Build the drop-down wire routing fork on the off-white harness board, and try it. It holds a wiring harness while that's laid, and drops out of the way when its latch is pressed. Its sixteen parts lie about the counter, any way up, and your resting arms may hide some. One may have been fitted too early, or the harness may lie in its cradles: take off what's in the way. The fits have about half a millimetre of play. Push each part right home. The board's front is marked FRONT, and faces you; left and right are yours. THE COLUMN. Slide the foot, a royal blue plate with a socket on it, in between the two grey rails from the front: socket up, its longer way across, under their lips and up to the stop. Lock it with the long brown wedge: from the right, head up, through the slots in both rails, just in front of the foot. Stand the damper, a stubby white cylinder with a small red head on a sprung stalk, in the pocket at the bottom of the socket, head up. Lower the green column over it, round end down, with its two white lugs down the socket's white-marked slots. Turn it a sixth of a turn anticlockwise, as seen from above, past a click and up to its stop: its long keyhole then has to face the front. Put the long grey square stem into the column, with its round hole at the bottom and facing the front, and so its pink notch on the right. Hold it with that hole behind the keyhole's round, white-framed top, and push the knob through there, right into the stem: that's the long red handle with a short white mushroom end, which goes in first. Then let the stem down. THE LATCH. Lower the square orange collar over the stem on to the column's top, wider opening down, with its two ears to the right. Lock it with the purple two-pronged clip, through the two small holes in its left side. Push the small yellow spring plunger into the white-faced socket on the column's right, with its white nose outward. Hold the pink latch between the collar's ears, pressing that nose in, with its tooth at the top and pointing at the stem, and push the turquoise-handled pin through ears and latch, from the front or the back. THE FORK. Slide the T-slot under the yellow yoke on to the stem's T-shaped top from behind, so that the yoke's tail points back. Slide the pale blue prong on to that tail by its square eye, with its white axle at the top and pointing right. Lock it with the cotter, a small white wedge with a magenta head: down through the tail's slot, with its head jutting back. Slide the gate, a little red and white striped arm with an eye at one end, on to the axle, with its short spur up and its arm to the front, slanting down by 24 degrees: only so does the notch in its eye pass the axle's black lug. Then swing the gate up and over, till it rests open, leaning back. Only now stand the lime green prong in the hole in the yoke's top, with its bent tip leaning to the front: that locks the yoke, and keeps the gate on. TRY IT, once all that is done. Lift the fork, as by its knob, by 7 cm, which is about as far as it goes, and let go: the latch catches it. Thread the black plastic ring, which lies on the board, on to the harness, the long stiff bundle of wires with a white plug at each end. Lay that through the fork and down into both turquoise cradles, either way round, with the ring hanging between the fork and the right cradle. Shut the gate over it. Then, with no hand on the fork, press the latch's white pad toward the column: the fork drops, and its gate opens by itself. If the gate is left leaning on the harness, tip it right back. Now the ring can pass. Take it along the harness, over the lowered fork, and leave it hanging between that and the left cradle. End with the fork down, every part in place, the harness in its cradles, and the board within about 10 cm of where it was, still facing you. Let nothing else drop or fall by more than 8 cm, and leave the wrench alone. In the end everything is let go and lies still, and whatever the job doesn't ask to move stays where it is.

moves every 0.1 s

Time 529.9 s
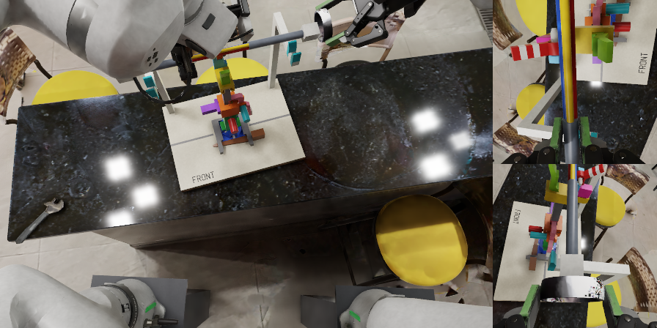C571 R536639367426568498474475593058e579568251 L470640349489597523527525407015e422566228

R498501498 L503499501
R498501498 L503499501
R498500499 L503499501
R498500499 L503499501
R498499500 L503499501
R498499500 L503499501
R498499500 L503499501
R498499500 L503499501
R498499500 L503499501
R498499500 L503500501
R498499500 L503500501
R499502501500499502490 L503500501
R501504501499499503490 L503500501
R502505502499499503490 L503500501
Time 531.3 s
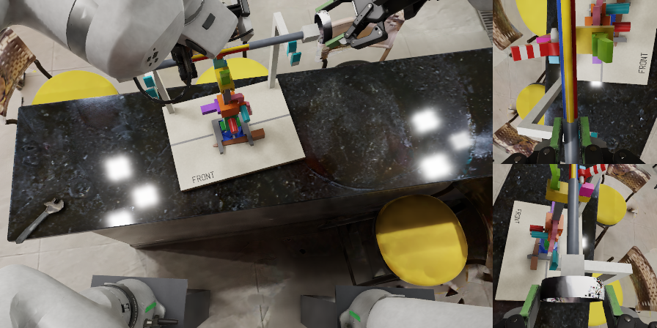C571 R536640366427568498475475594058e579568250 L470640349489597523526525407015e422566228

R503507503499498504490 L503500501
R504508504499498505490 L502500501
R505507504499498506490
R504505504500498506490
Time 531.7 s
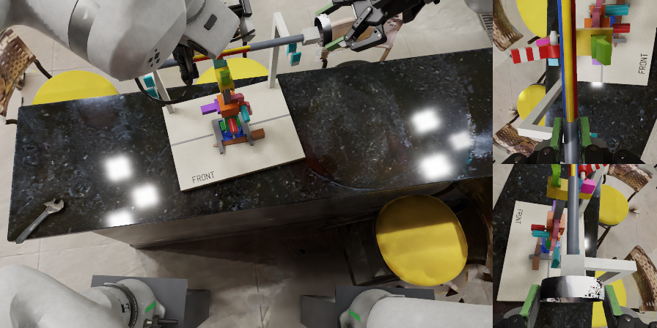C571 R537642366426567497475477594058e580568252 L471639349489597523526525407015e422566228

R504502504500498505490
R504500503501498505490
R503498503501498504490
R503497503501498504490
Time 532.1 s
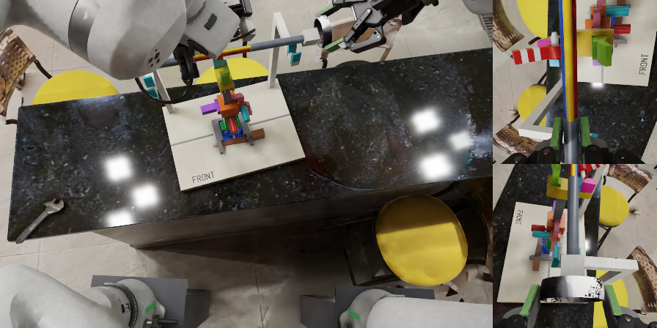C571 R537643367426567496475477594058e580569253 L471639349490597524526526407015e422566228

R503497503501497504490
R503497503501498504490
R503498503501498503490
R502498503 L498501499
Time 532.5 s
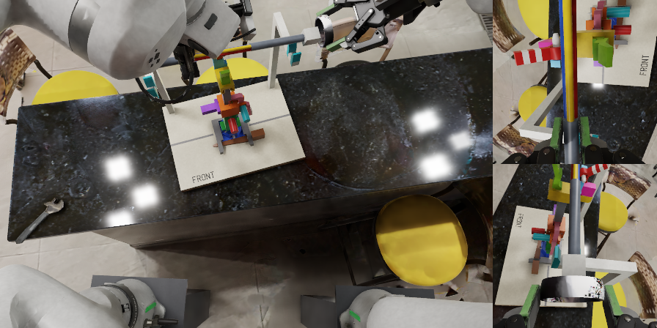C571 R537642367423564495474476594058e580569254 L471639350490597524526526407015e422566228

R502499503 L498502499
R502499503 L498502499
R502499502 L498502499
R502499502 L498502499
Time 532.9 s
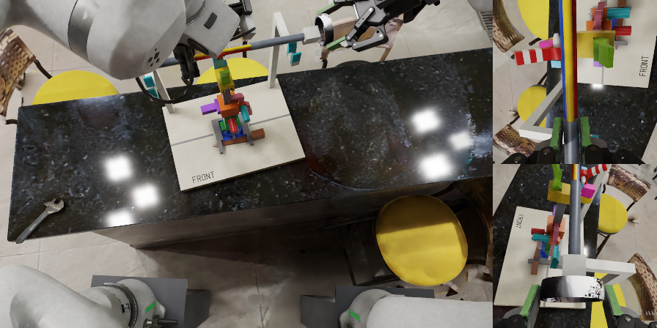C571 R537642367423564495474476593058e581569254 L471639350490597524527526407015e422566228

R502500501 L498501499
R502500501 L498501499
R502501501 L498500499
R502501501 L498500499
R502501501 L499500498
R502501501 L499499498
R502501501 L499499498
L498499499
L498499499
L498499499
L498499499
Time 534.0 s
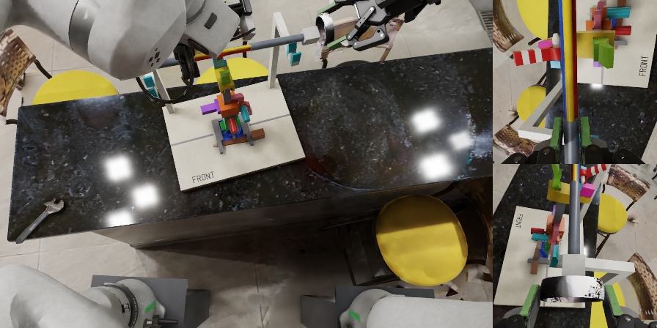C571 R538642367423564495474476593058e581569255 L471640350490597523527525407015e422566228

L498499499
R500504501500500501490 L498499498
R500508502499500502490 L499499498
R500508502 L499499498
R499509503499500503490 L499499498
R499509503499499504490
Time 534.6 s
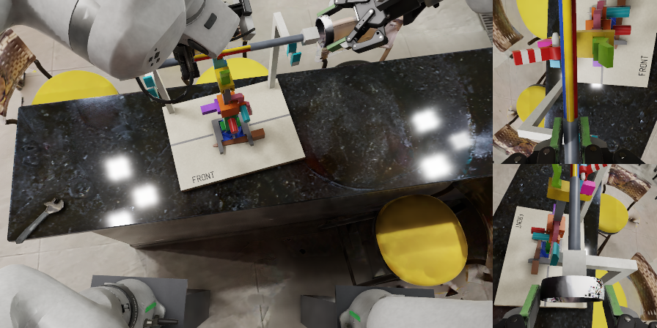C571 R538644368422563494474477594058e581570256 L471640349490597523527525407015e422566228

R499508503500499504490
R499508503500499505490
R498508502499499505490
R499507502499499505490
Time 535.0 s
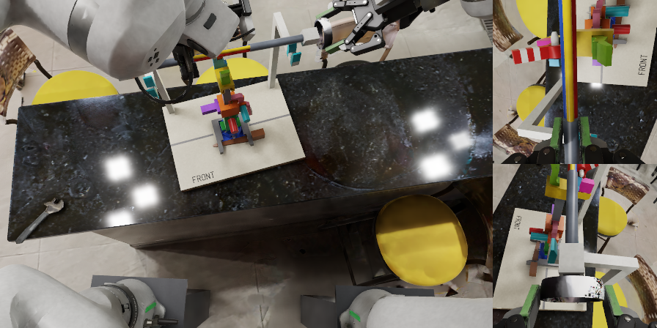C571 R538647369421560494475477594058e581571258 L471639349490597523527525407015e422566228

R499504500499499504490
R499501500500499503490
R499498499500498503490
R499497498
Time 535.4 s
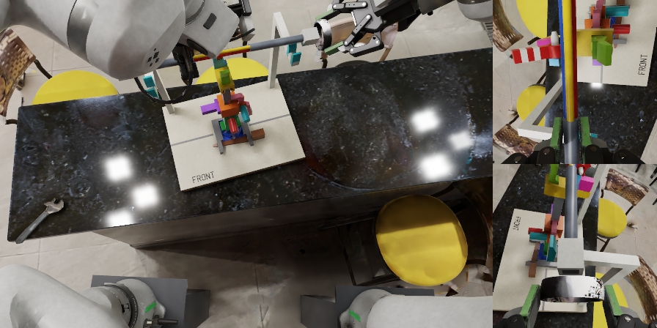C571 R538648369420559494475477594058e582571259 L471639349490597523526525407015e422566228

R499497498
R499497499
R499498500
hold
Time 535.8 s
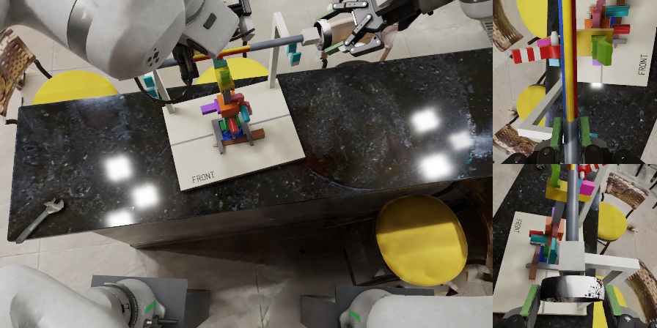C571 R537647368419558493475476594058e582571259 L471639349490597523526525407015e422566228

hold
hold
hold
hold
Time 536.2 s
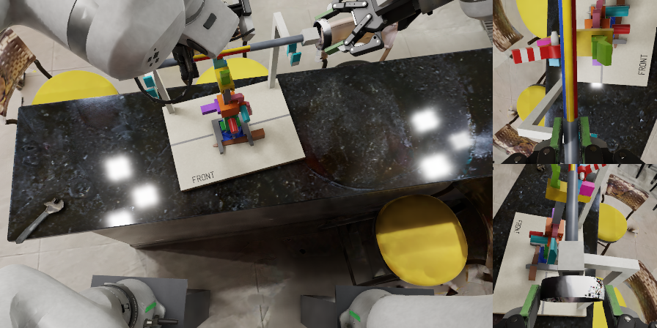C571 R537647369419557492474476594058e582571260 L471639349490597523526525407015e422566228

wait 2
R500499498
R500498497499501499490
R500498497
R500498497
R500498497
R499498497
R499498497
R499498497
R498499497
R498500497
R498501497
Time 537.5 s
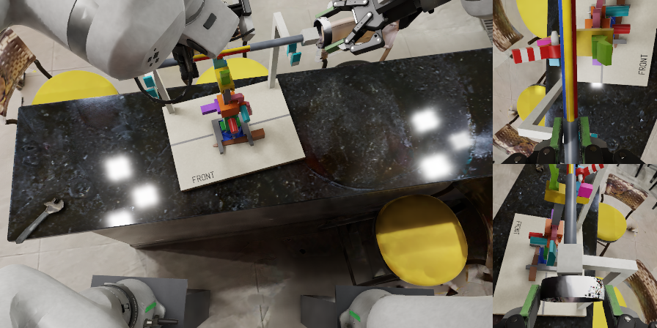C571 R537646369419558493475477594058e582571259 L471639349490597523526525407015e422566228

R498502496
R498503497
R498503497
R499502499
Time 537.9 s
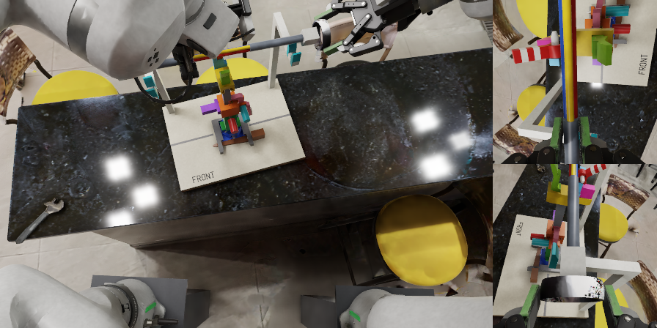C571 R537647368419558492475477594058e582571259 L471639349490597523526525407015e422566228

R499501500
hold
R499500501
hold
R499501501
hold
R499501501
R499501502
R499501502
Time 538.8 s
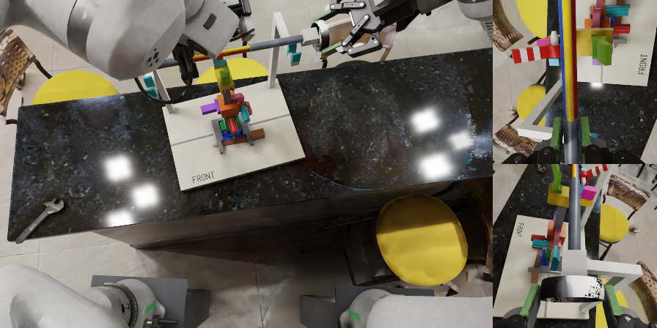C571 R536646367419558492475477594058e582571258 L471639349490597523526525407015e422566228

hold
R499501501
R498500500
R498500499
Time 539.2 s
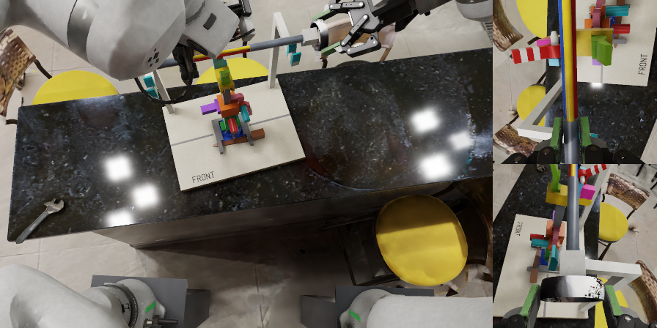C571 R536647367419558492475477594058e581571258 L471639349490597523526525407015e422566228

R497499499
R496499498
R496499499
R497499499
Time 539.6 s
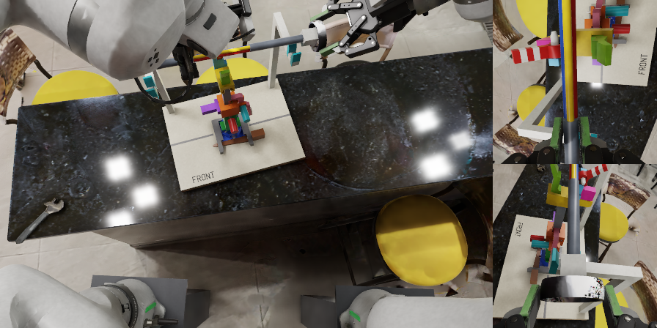C571 R535647367419558492475477594058e581571258 L471639349490597523526525407015e422566228

hold
hold
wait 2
R489499498
R479497495
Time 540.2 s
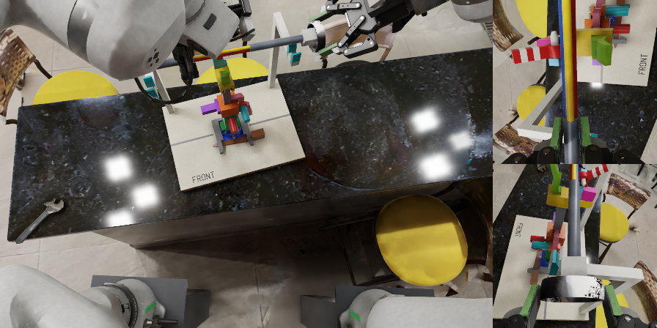C571 R533647367419559492475477594058e581570257 L471639349490597523526525407015e422566228

R469496492
R464494490
R464493490
R462493488
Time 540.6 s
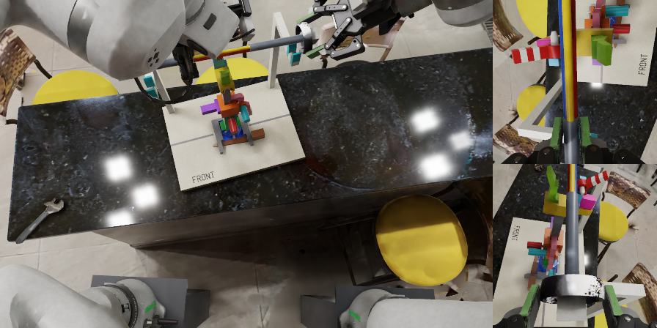C571 R528646366421561494476476594059e579569255 L471639349490597523526525407015e422566228

R453492485499498503490
R446491483498497504490
R442491482497497505490
R438491481496496506490
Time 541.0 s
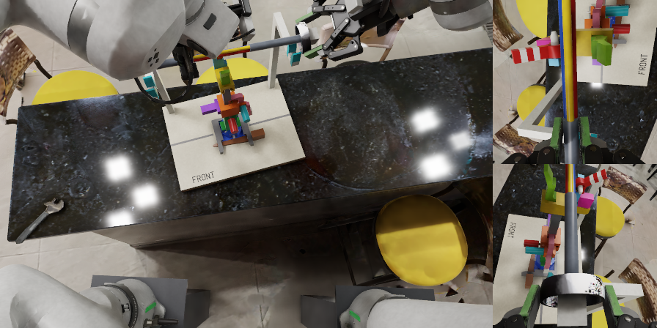C571 R527646365422562498477475594059e578569252 L471639349490597523526525407015e422566228

R436491480496496506490
R436491479496495507490
R438492479495495507490
R445495480495495506490
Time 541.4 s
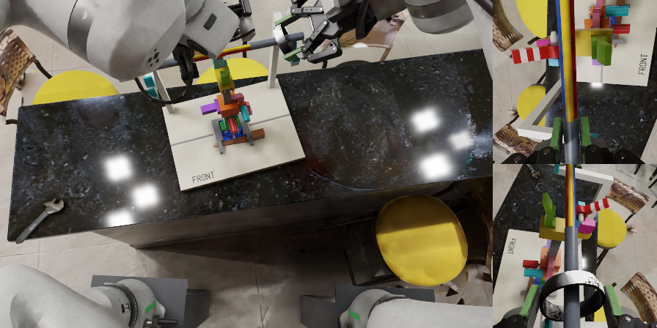C571 R514644361420560494475476594059e577568251 L471639349490597523526525407015e422566228

R468498488497497503490
R487497497
R494497500
R496497501
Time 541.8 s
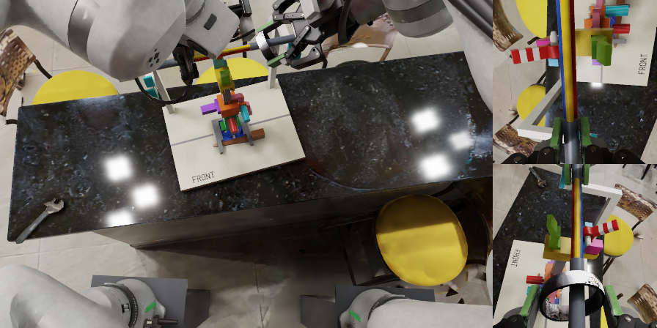C571 R508644359420559491473478594059e575568251 L471640349490597523526525407015e422566228

R496497501
R497497501
R497497501
R498497501
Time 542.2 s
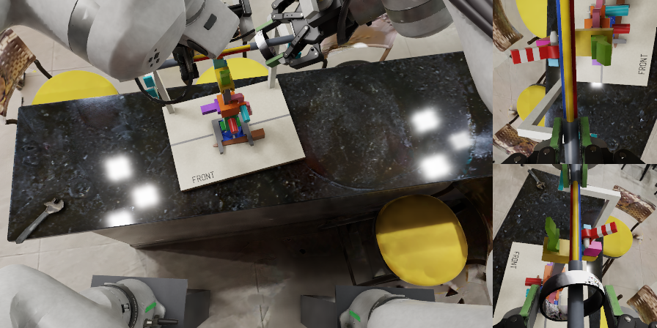C571 R507643359419558491474478594059e575568251 L471640349490597523526525407015e422566228

R499498501
hold
hold
hold
hold
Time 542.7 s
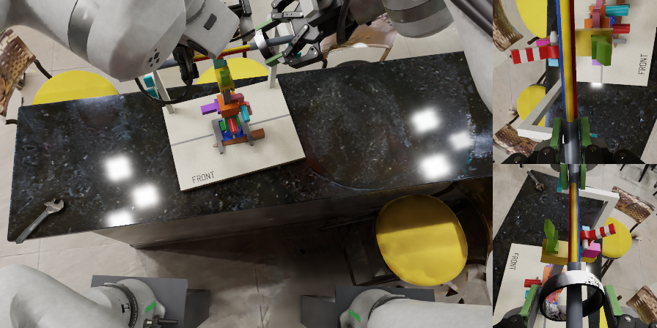C571 R507643359419558492474478594059e575568251 L471640349490597523526525407015e422566228

R500500500500500500524
R500500500500500500524
R500500500500500500524
R500500500500500500517
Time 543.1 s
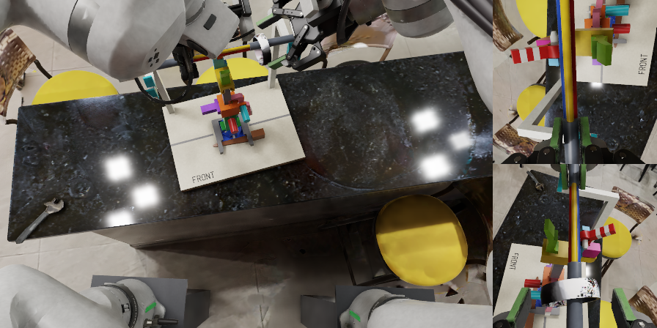C571 R507643359419558492474478594079e575568251 L471640349490597523526525407015e422566228

R500500500500500500508
hold
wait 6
R511492501
R523484502
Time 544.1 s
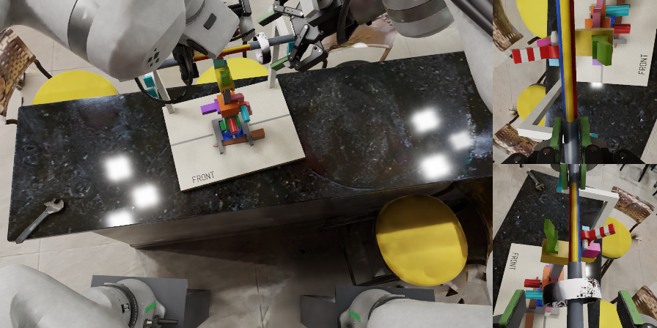C571 R508643359419558492475477594083e576568250 L471639349490597523526525407015e422566228

R534472503
R542462502
R534469500
R522481499
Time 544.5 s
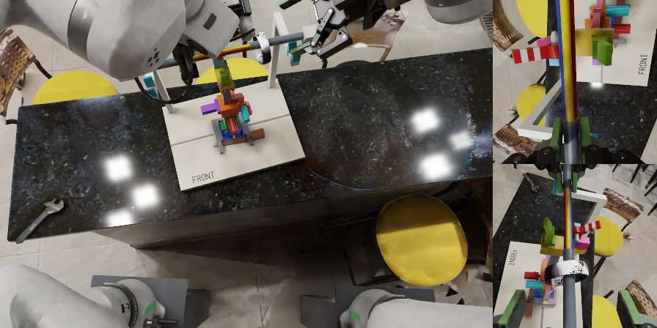C571 R517633361418557495477475594083e577567247 L471639349490597523526525407015e422566228

R511494497498497499500
R505501497498497498500
R504502497498497498500
R505502497498497498500
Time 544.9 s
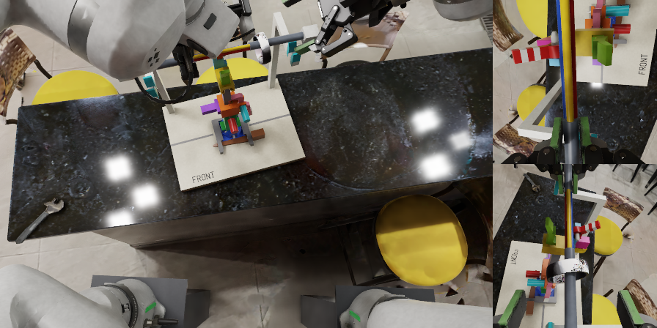C571 R518633360418557495477476594083e577567247 L471639349490597523526525407015e422566228

R504501498498497499500
R503500501
R503500503
R502500504
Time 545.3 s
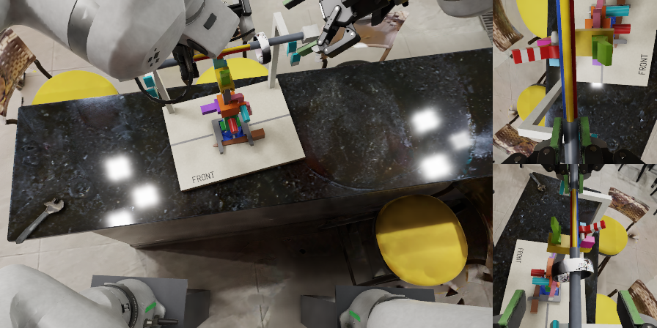C571 R519633360419558492475477594083e577567247 L471639349490597523526525407015e422566228

R501501503
hold
hold
hold
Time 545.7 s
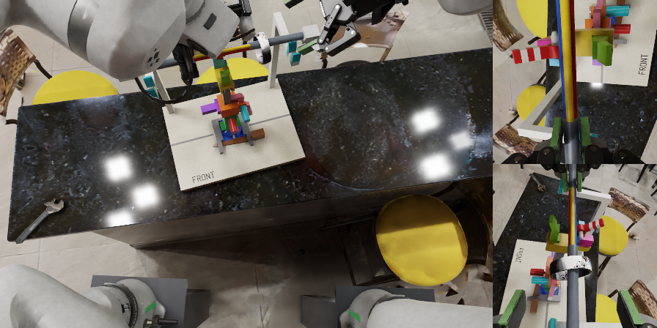C571 R519633360419558492474477594083e577568249 L471639349490597523526525407015e422566228

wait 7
L500502500501500497490
L499504500502501495490
L499506499502502492490
L497508497501503491490
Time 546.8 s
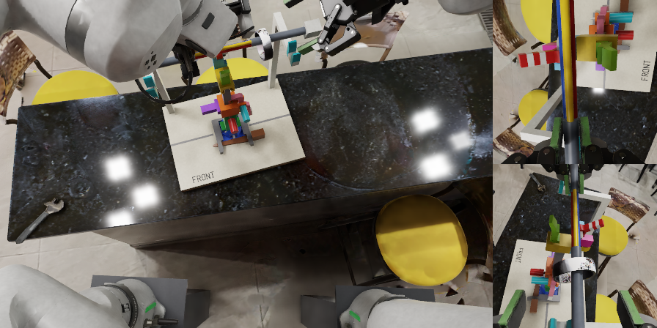C571 R519633360419558492474477594083e577568249 L472640351494596526528526408015e421566227

L496514495500503493490
L496518495500503495490
L498522494500503497490
L499525495499503498490
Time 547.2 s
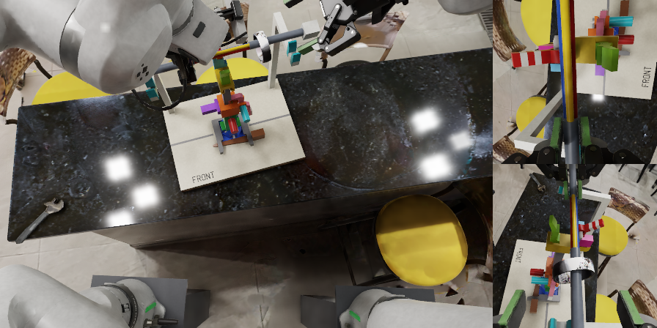C571 R519633360419558492474477594083e577568249 L471644350497596527528526408015e420566226

L499525495499503498490
L499523496
L499518497
L499516498
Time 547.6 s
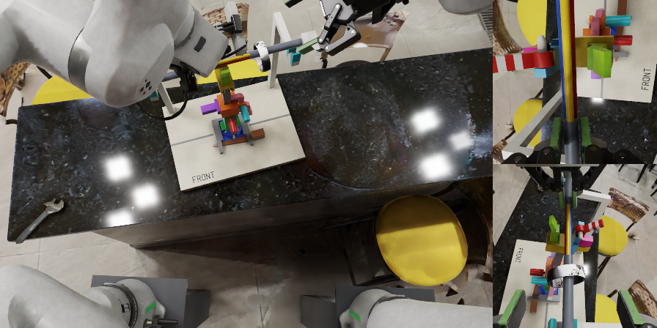C571 R519633360419558492474477594083e577568249 L471649349498596527528526408015e420566226

L499515499
L499515500
L499513500
L499513500
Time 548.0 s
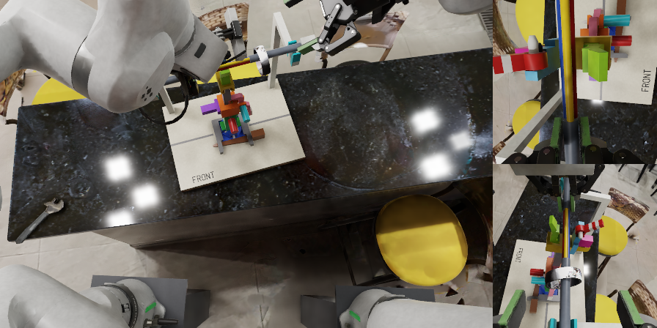C571 R519633360419558492474477594083e577568249 L471652349499596527528526407015e420566226

L500513501
L499514500
L499512500
L499511500
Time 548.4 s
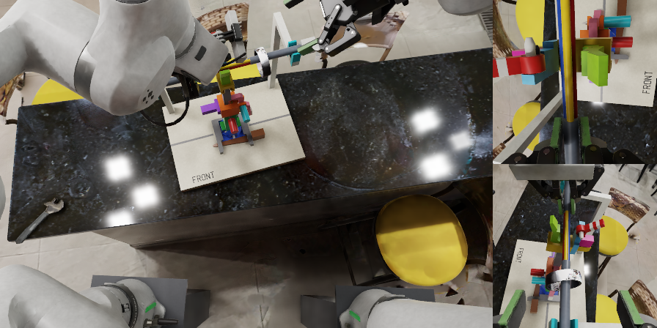C571 R519633360419558492474477594083e577568248 L471653349499596527527526408015e420566227

L499509499
L498509499
L498509499
L498509499
L499508500
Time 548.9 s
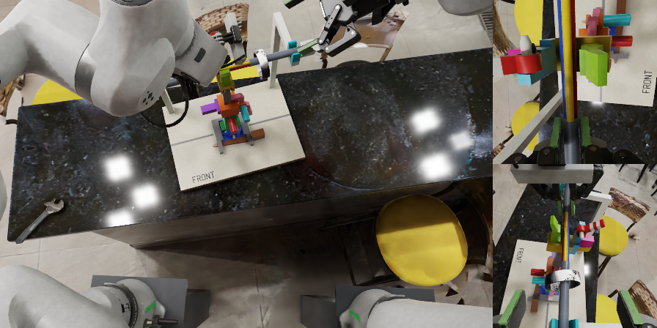C571 R519633360419558492474477594083e577567248 L471655349499596527527526407015e420566227

L500505500
L501503500
L501503500
L501503500
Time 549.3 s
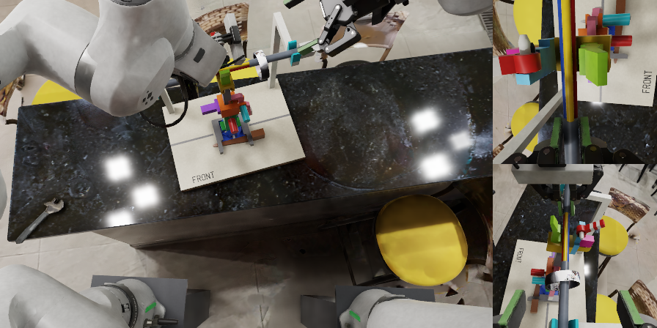C571 R519633360419558492474477594083e577567248 L471655349499596526527526407015e420566227

L501503500
L501503500
L501503500
L501503500
L501503500
L501503500
L501503500
R501507488495506501500 L501503500499500500514
R501515475490512501500 L501503500499500500513
R502520464487516502484 L501503500499500500513
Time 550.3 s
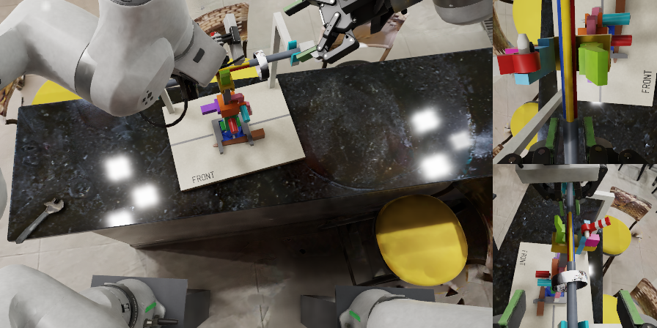C571 R519636357418557492478482596081e577567245 L470656349499597526527525407025e420566227

R504521458487518503484 L501502500500500500505
R504519459488517503486 L502499500
R504520459488516503483 L502487497
R504522460488516503486 L501477494
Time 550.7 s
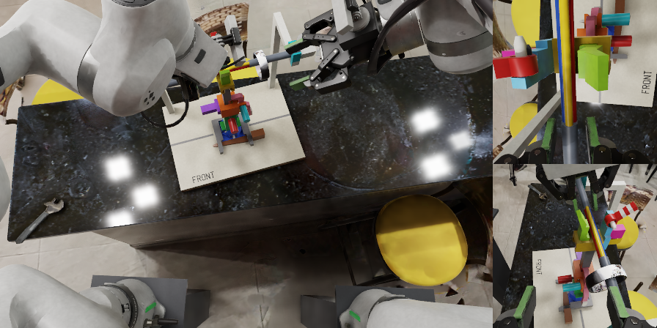C571 R519643345416554496492494599062e576565235 L471656349500597526527525407027e421566228

R504517469490514503486 L500474493
R502521471490514504479 L499468492
R499524473489514505484 L498465492498500500500
R497527474488514506487 L498464492
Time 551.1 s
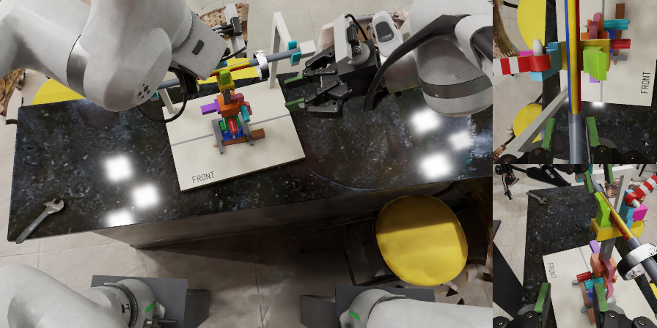C571 R519651335414550501503504600038e576565227 L472649349501596527527526407027e419566226

R494532477487513507480 L500471505496501497482
R491534480487512507484 L503478518494502493482
R489537482487511508484 L504485529492502491485
R490527489490508506491 L503492526492502494494
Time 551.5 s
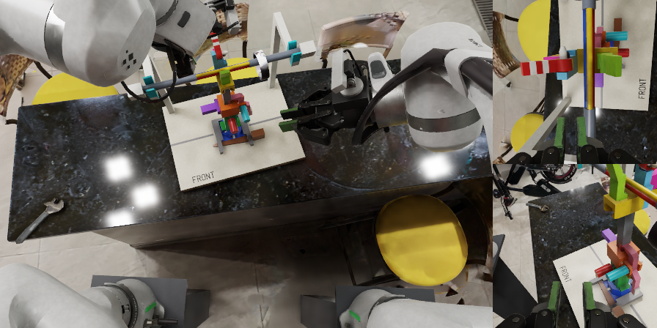C571 R518663328411545504513517598020e575565226 L472642354510596524527521406008e419566228

R489529494490507507484 L504495523493501496491
R488533498490506508484 L507496519493501498491
R486540500489506509487 L508494517494501498491
R489534502492505507500 L506494512495501499500
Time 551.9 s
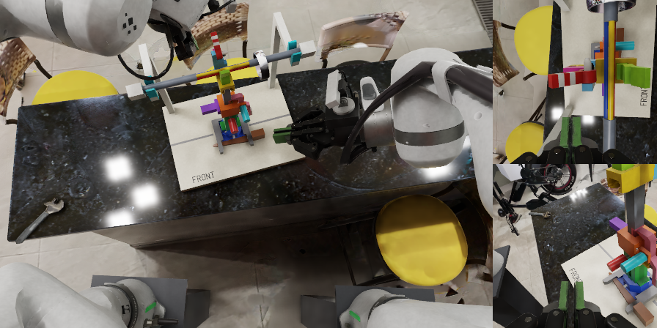C571 R515672324408539505517529594004e576565232 L474642360515597520527516405000e422565235

R489536509491504509500 L505494513494501498500
R489538516489504511500 L505493514494501497500
R490535518489503511500 L504493515494501497500
R491534529488502513490 L505494515494501498500
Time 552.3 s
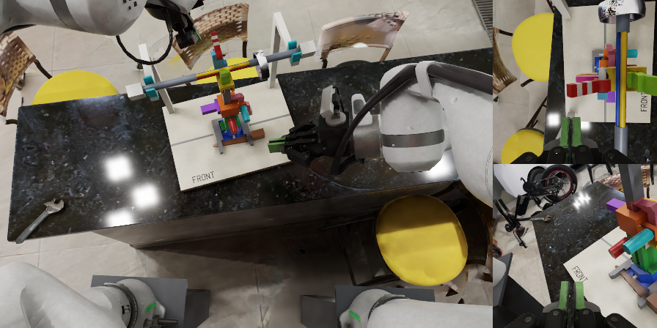C571 R513683324406533505518540590003e577567247 L475642365519597517528512405000e424565240

R493533539488502515496 L506496513494501499500
R495531544488502515497 L507496511494501499500
R498529550489501515500 L507496511494501499500
R501527554489500515500 L507496510495501499500
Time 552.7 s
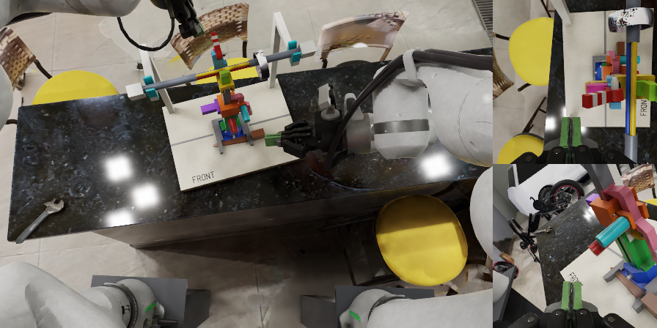C571 R511691332403522503515552584000e578574266 L476642369521597514527508404000e427566245

R503525558489500515500 L506496510495501499500
R503519548490500512500 L505496507495501499500
R501519547489498511500 L506498504495501499500
R500517545489497511500 L506499501496500499500
